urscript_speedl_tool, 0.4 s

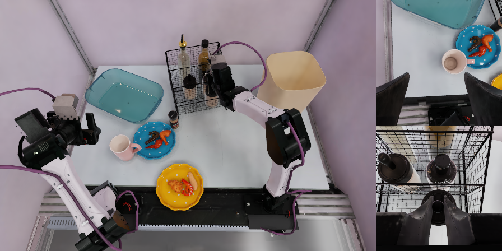R 74 766 675, -20 45 87, 98 0 22, 15. L -373 654 387, 7 58 81, 100 -1 -9, 86. Camera 943, -3 86 52, 100 4 0

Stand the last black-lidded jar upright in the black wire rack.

speedl(in_tool([0.001, 0.000, 0.000, 0.00, -0.01, 0.00]), a=5) # right
rq_move(121) # right
speedl(in_tool([0.000, 0.000, 0.000, 0.00, 0.00, 0.00]), a=5) # left
rq_move(0) # left
